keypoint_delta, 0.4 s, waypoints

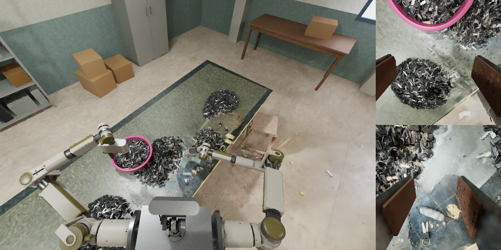R 49 1173 653, -28 92 28, 95 22 23, 44. L -401 952 516, -2 100 1, 100 2 -2, 84. Camera 1324, 2 78 63, 100 -2 0

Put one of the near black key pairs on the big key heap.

R524577517555528469552507431
